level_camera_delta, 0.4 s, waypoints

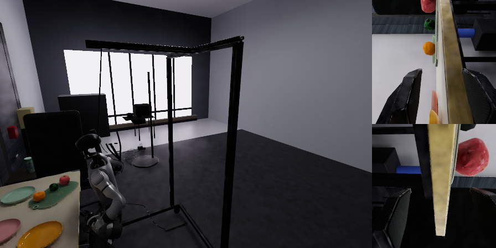R -822 862 1323, -96 11 -25, -11 -99 -2, 59. L -632 843 965, -79 0 62, 0 100 1, 40. Camera 850, 0 26 97, 100 0 0

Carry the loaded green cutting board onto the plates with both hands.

R496492490500517507489 L500500500500500500499
